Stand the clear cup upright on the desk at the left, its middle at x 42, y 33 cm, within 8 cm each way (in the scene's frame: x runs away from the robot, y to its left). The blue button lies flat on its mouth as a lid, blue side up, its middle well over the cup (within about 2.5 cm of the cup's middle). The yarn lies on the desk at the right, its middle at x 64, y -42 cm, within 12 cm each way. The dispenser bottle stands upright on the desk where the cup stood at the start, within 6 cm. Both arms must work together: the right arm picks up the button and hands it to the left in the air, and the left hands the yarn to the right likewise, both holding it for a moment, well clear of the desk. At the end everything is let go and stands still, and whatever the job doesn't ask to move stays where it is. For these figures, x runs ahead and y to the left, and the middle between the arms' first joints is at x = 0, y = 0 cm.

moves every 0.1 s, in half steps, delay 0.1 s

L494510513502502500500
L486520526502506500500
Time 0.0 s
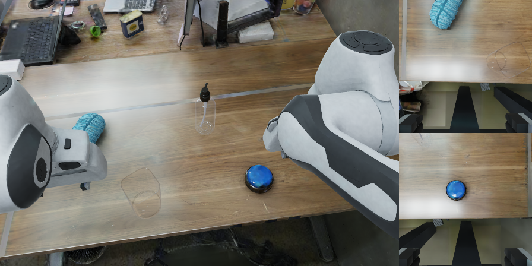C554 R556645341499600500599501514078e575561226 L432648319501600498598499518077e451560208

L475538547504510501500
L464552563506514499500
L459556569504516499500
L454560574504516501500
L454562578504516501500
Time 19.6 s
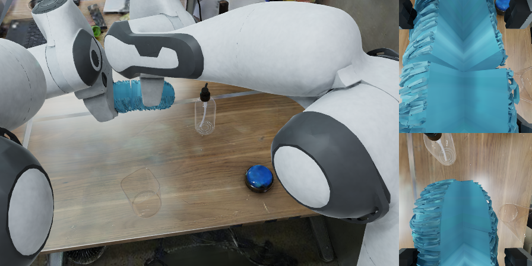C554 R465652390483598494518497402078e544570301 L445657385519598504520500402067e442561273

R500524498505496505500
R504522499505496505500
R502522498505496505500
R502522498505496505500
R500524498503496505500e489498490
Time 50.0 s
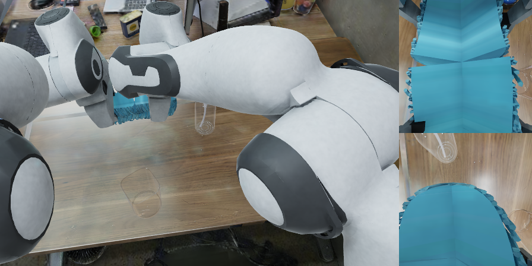C554 R467666391481598496520500402078e536572298 L444664385519598504520500402061e441562276

R496502501
R496502501
R496502501
R496500501
hold
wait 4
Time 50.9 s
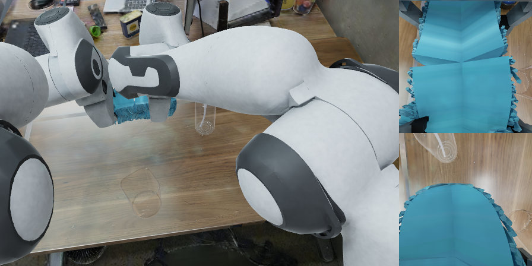C554 R467667391482598496520500402078e536572298 L444664385518598504520500402061e441562276

hold
hold
hold
hold
hold
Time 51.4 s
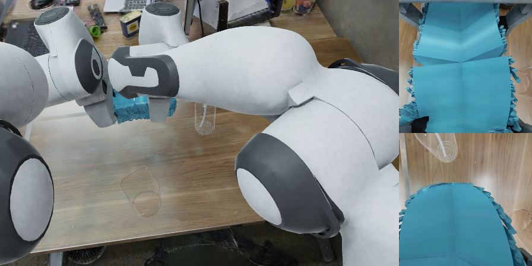C554 R467667391482598496520500402078e535572299 L444663386518598504520500402061e441562276

hold
hold
hold
hold
hold
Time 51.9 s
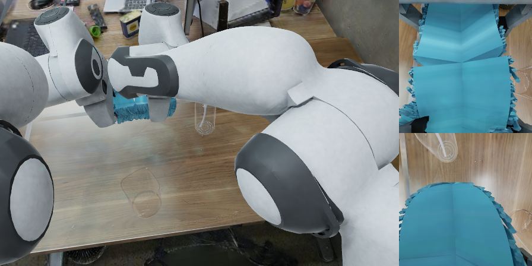C554 R467667391482598496520500402078e535572299 L444663386518598504520500402061e441562276

hold
hold
hold
hold
hold
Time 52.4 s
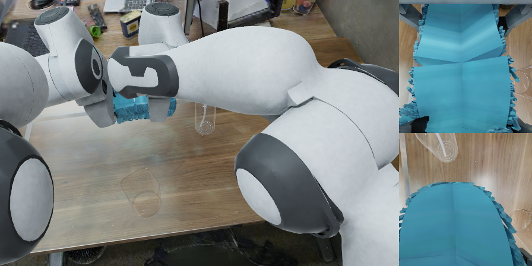C554 R467667391482598496520500402078e535572299 L444663386518598504520500402061e441562276

hold
hold
hold
hold
hold
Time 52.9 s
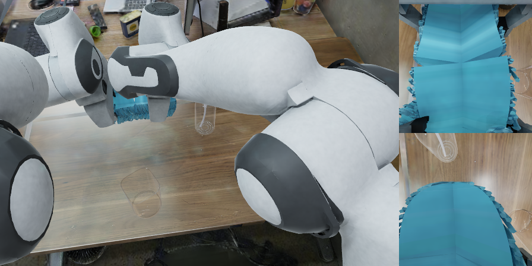C554 R467667391482598496520500402078e535572299 L444663386518598504520500402061e441562276

hold
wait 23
R500500500500500500494
R500500500500500500494
R500500500500500500489
R500502498500500500489
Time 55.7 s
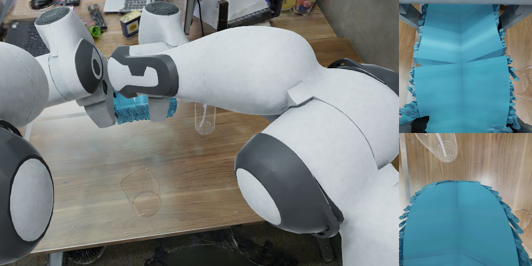C554 R467667391482598496520500402069e535572299 L444664385519598503520500402061e441562276

R500502498500500500489
R500502498500500500489 L497500504
R500502498500500500494 L497500504
R500502498500500500494 L497500504
R500502498500500500494 L497500504
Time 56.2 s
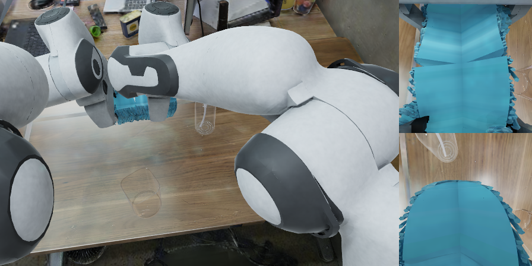C554 R467667391482598496520500402064e535572299 L444664385519598503520499402061e441562276

R500502498500500500504 L497500504
L497500504
L497500504
L497500504
L497500504
L497500504
L497500504
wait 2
L497500504500500500518
L497500504500500500518
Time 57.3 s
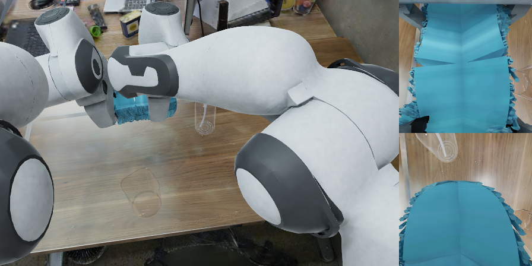C554 R467667391482598496520500402064e535572299 L444664385519598503520500402067e441562276

L497500504500500500511
R506500503 L494504501
R511498508 L488504500
R511498508 L488504500
R509498507 L488504500
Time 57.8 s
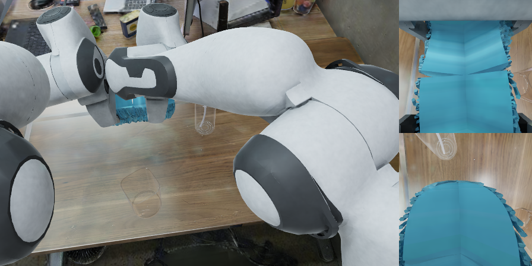C554 R466667390481598496520499402064e535572299 L445663385519598504520500402076e441562276

R509498505 L488504500
R509498505 L488504500
R509498507 L490504500
R509498507 L490504500
R509498507 L492504501
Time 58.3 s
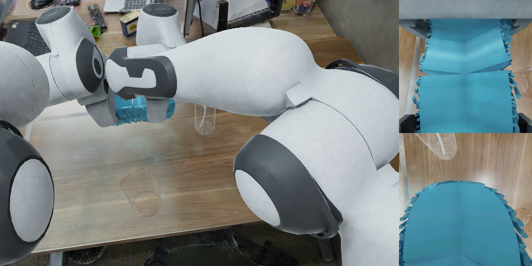C554 R466667390481598496520499402064e535572299 L445663385519598504520500402076e441562276

R509498505 L492504501
R509498505 L492504501
R509498505 L494504501
R509498505 L496502501
R509498505
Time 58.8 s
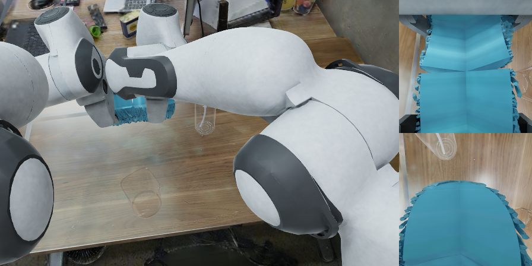C554 R466667390481598496520499402064e535572299 L444663385519598503520499402076e441562276

R509498505
R509498505
R507498505
R504498501
hold
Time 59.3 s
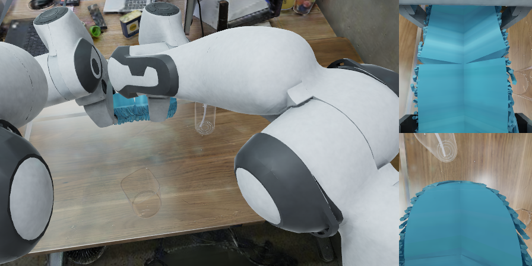C554 R467667391481598496519499402064e535572299 L444664386519598504521500402076e441562276

hold
hold
hold
hold
hold
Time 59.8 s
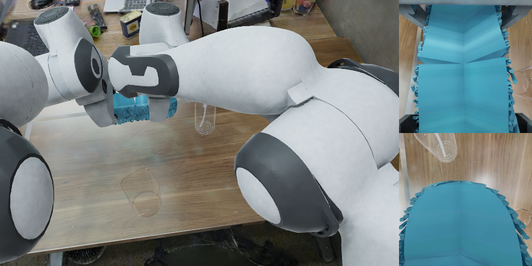C554 R467667391481598496519499402064e535572299 L444664386519598504520500402076e441563276

hold
hold
hold
hold
hold
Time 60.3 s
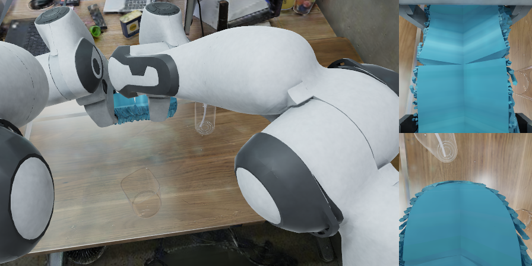C554 R467667391481598496519499402064e535572299 L444664386519598503520500402076e441563276

hold
hold
hold
hold
hold
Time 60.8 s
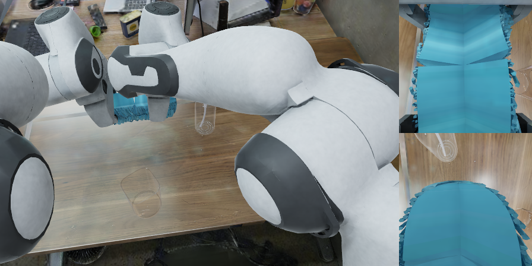C554 R467667391481598496519500402064e535572299 L444664386519598503520500402076e441563276

hold
hold
hold
hold
hold
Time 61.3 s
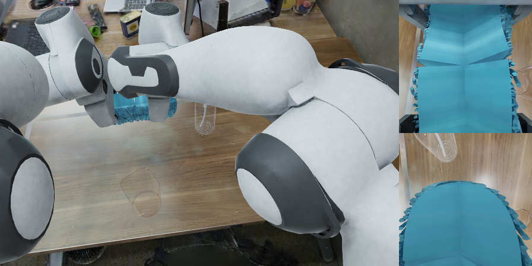C554 R467667391481598496520500402063e535572299 L444664386519598503520499402076e441563276

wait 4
L496484499
L492466499
L488438496
L483412495
L483412493
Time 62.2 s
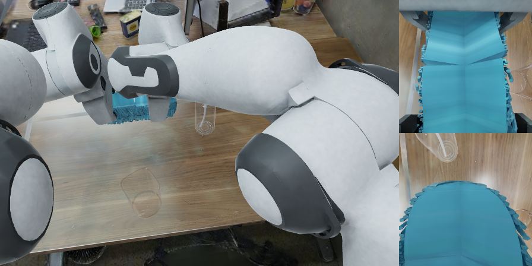C554 R467666391481598496520500402063e535572299 L443659386519598503520499402076e441562274

L485422479502486502500
L491440466498474502500
R513494494 L499476451496460501500
R528492486 L507504442493452503500
R555488474 L510524437493452503500
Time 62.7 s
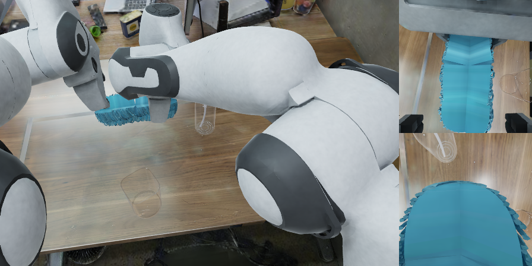C554 R468667390482598496520499402063e537571298 L441648383518598504535497406076e442559268

R576484465 L511532439497454504500
R583482462 L510528447499460504500
R591480461 L511524451501462504500
R595482462502498502500 L511520453501464504500
R599484462 L511520453501464504500
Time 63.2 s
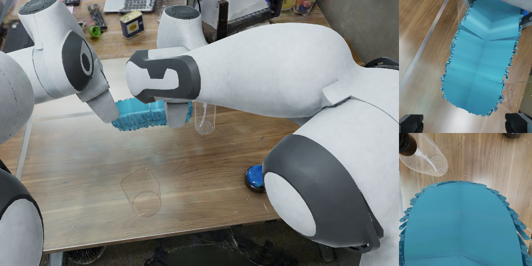C554 R480665385482598495520499402063e542566293 L442653377516599504555494417076e443558264

R577488471 L508514461501472504500
R578490478 L508516461501472504500
R583492484502498502500 L508516461501470504500
R593496488 L511520457501466506500
R576496493 L510516463501474504500
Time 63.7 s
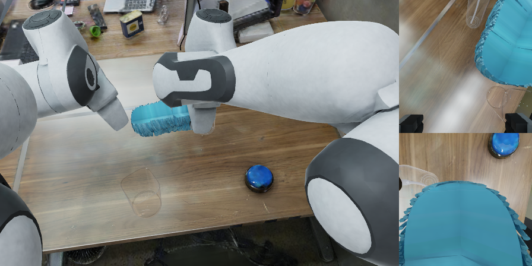C554 R495664380482598495522499402063e551561287 L443657372515599505570493429076e444557261

R579498500502498502500 L510516461501472504500
R582500504502496500500 L510516461501470504500
R592504510 L511518457501466506500
R573502511 L510514463501474504500
R577504516502496502500 L510516461503474505500
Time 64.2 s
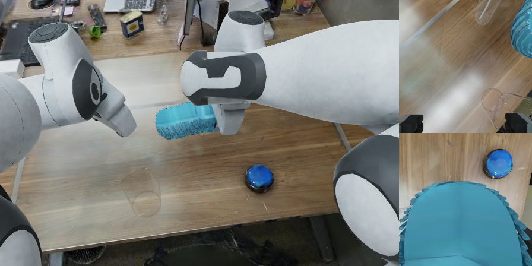C554 R512665380482598494524499403063e556559284 L445661367512599505583492444076e445556259

R578506520 L510516461503470505500
R587510525502496502500 L511520457501466506500
R569506523 L510514463501474504500
R571508525502496502500 L510514463501474504500
R573510525 L508516461501470504500
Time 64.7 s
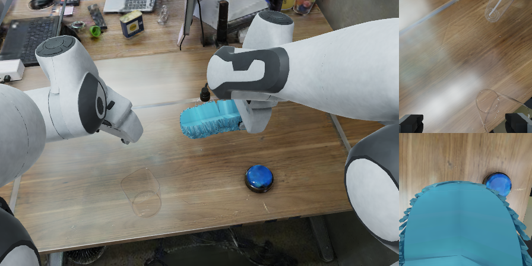C554 R526667383483598494527499404063e560558285 L446664363510599504591492459076e446556256

R582514531502496502500 L508518459501466506500
R567512526 L508516463503474505500
R568518533500498502500 L508516463503474505500
R569524537500496502500 L508516461503470505500
R576530544 L509518457501466506500
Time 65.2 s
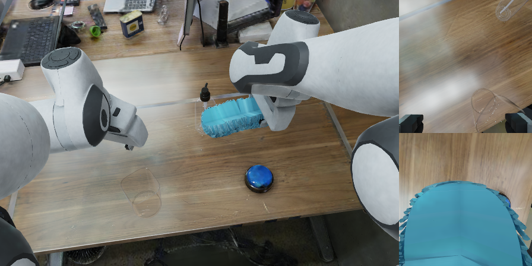C554 R538668386483598495530500405063e561559286 L447667359509600504596493474076e447555255

R560526542 L508514463501474504500
R563526552498498502500 L508514463501472504500
R562528558500496502500 L506516462503470505500
R571532565 L506518458503466507500
R556528557 L505514464503474507500
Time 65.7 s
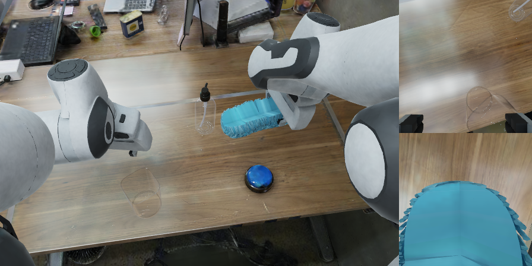C554 R551672390483598495533501406063e562560291 L449670354507600503599493492076e448555253

R559534562497498504500 L504514462501474506500
R559536566497496504500 L504516462501470504500
R566540573495494503500 L502518460501466504500
R553534563495496503500 L501516464503474505500
R553540567495496503500 L501516464503474505494
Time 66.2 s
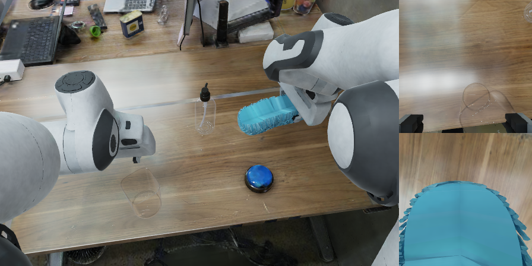C554 R563678397484599495536501407063e561564299 L450674349505600502599495509076e448555252

R552542571495496503500 L502516462503470507494
R557548577495496503500 L502518460501466506489
R546540568497498506500 L499514465503474507489
R548546572497496506500 L499514465503472505489
R547548574497496506500 L498516463503470505491
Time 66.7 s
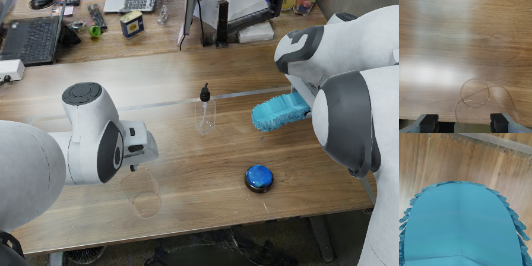C554 R575684406485599494539500408063e561571310 L452677345504600501596496527052e449555251

R550554581497494506500 L498518459501466506489
R538546570497496506500 L498514463503474505492
R539550573497496506500 L499514465503474507509
R541552577497496508500 L497514465503474507500
R548556582497496508500 L499514464503470507500
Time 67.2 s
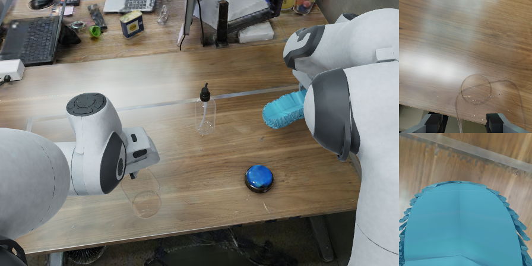C554 R583690414486599493542500409063e563579318 L453680340503600499591498542038e450555250

R540548571497496508500 L497512469503476505500
R542556571497496508500 L496510473503480505500
R538560570497496508500 L494508475503482505500
R531556565499496508500 L495506477503484505500
R524560558499498508500 L495504481505490505500
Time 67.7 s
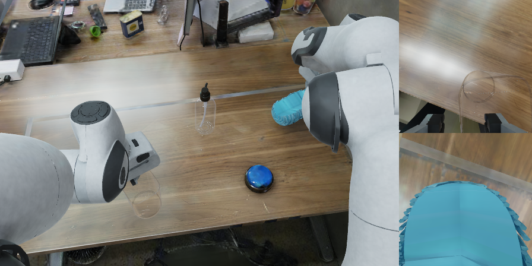C554 R593698423486599492545499411063e566590327 L454683337502600498584500554037e450555250

R517560549499498508500 L494500485506494503500
R508548538499500508500 L492498487506496503500
R501546531499500508500 L492498489506496503500
R498542526498500510500 L492498489506496503500
R496540524498500510500 L494498489506496503500
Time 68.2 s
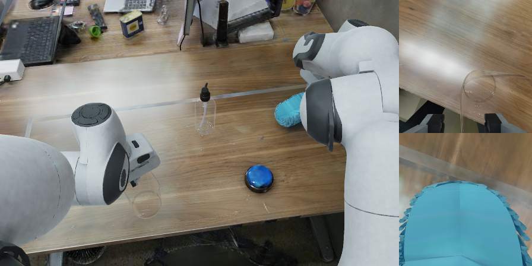C554 R596706427487599491546499411063e568597332 L454683336502600498583500555037e450555250

R497534522498500510500 L494498489506496503500
R497532520499502508500 L494498489506496503500
R497532518499502508500 L494498487506498503500
R495532517501502508500 L494500487506498503500
R495534517501502508500 L494500489
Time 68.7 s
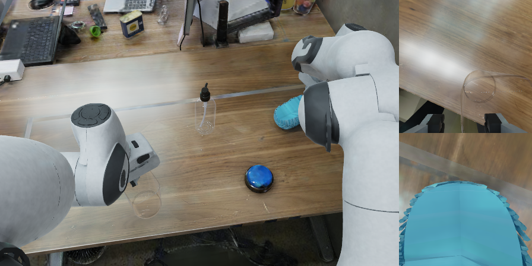C554 R596709428487599491547498412063e569600333 L454683336501600498583500556037e450555250

R497532518501502508500 L495498491
R499526520501502508500 L495498491
R499522520503502509500 L497498493
R497518520503502509500 L497500491
R497516520503502509500 L497500493
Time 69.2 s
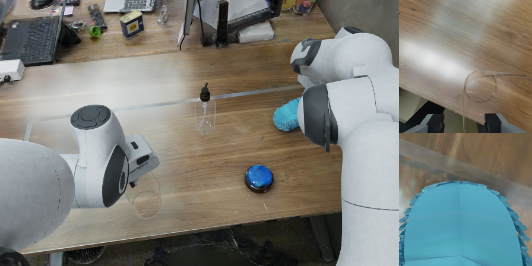C554 R596712427486599490547498412063e569601334 L453683336501600499583500556037e451555249

R497516518503502507500 L497500493
R497516518503502507500 L497500493
R497516518503502507500 L497500493
R497516518503502507500 L497500493
R497516518503502507500 L497498493
R500514516501502506500 L497498493
R500512512 L499498496
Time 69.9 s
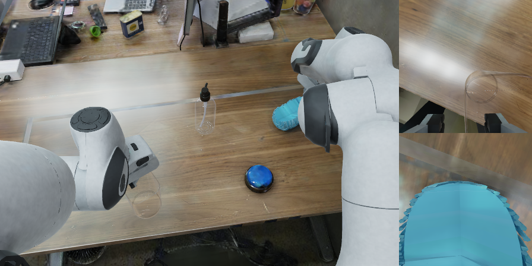C554 R595712428484598491546499411063e569602335 L453683335500600500583500556037e451555248

R501506508
R499502504
hold
hold
R496502497
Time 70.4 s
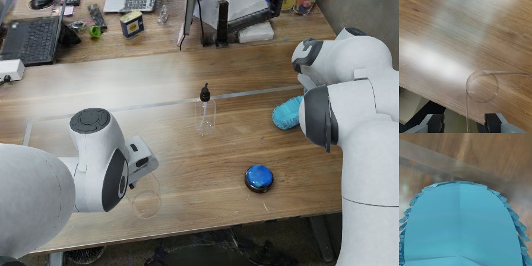C554 R596713430484598492546500411063e570604335 L453683335500600500583500556037e451554248

R496502497
R496502497
R496500497
R496500497
R496500497
R496500497
R498500498
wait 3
R498500498500500500515 L500512500
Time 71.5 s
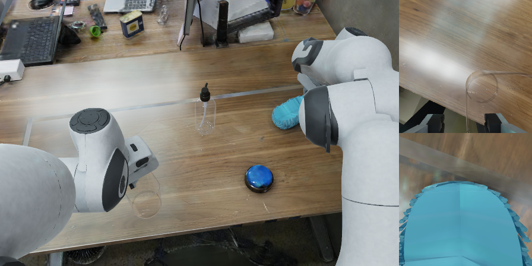C554 R595713430483598491546500411063e570604335 L453683335500600500583500556037e451555248

R498500498500500500515 L502524500500498500500
R500500498500500500510 L502536500
L504542503
L503544505
L503542507
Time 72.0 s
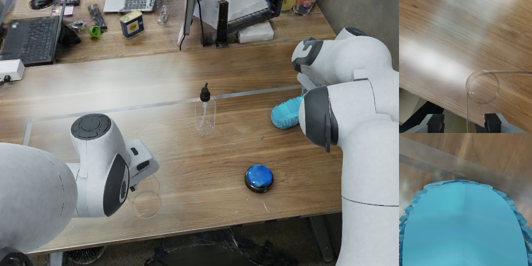C554 R595713430483598491546500411077e570604335 L453686334501600501582499557037e451555250

L501532506
L501530506
L501528506498500502500
L501528506
L501530506
